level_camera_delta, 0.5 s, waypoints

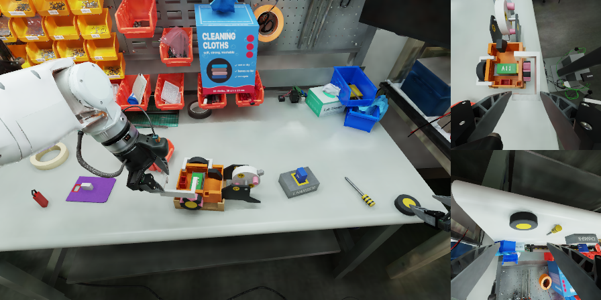R 551 586 364, -27 56 78, -94 0 -33, 83. L -160 510 375, 35 94 2, -8 5 -100, 48. Camera 658, 0 73 69, 100 0 0

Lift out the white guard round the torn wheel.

R500500500500500500501 L416523494496499500457
